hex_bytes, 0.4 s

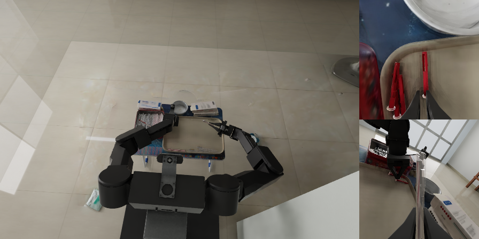R 207 1128 660, -90 5 44, 36 -47 80, 9. L -37 1228 728, 5 93 36, 99 0 -14, 7. Camera 1248, 1 85 52, 100 -1 0

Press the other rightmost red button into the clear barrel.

800800800800800800F3B8187FD7F17FA7F67EBFFF
